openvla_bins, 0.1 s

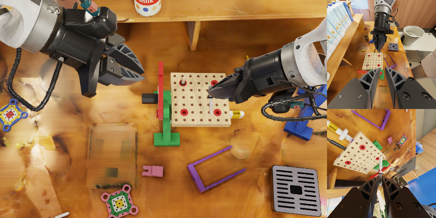R 104 -44 604, -67 21 71, -53 53 -66, 7. L -44 -60 505, 69 29 66, 3 90 -43, 21. Camera 784, 0 -42 -91

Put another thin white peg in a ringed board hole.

129 126 129 131 127 127 0 128 128 128 128 128 128 58
